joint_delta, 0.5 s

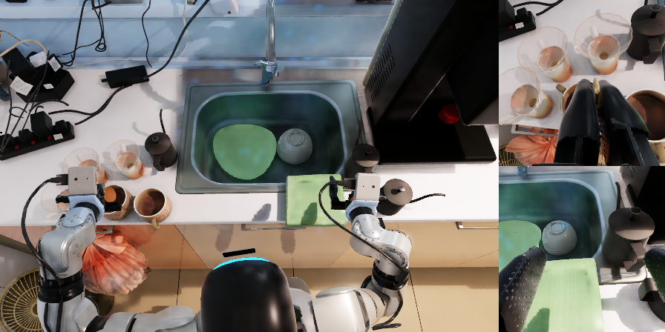R joints -6 -37 -43 -42 107 79 -62, 273 -267 168, 89 -17 -43, -19 -98 -1, 78. L joints -35 86 9 -4 -86 78 15, 329 316 208, 79 11 -61, -1 -98 -19, 2. Camera 11 -5 862, 44 -4 -90, -14 -99 -3

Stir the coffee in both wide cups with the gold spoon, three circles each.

L681460578328611401286498
